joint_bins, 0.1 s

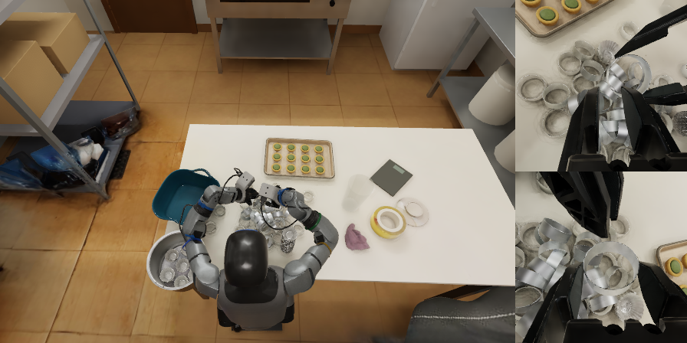R joints -65 -50 28 -17 25 66 48, 347 -62 138, 47 53 -71, 88 -33 33, 48. L joints -83 39 -35 14 -92 74 10, 352 -19 155, 39 -67 -63, -74 -63 22, 20. Camera -193 -20 1123, 56 -1 -83, -3 -100 -1

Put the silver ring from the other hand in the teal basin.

128 128 128 128 128 128 128 114 128 126 126 130 131 126 126 63
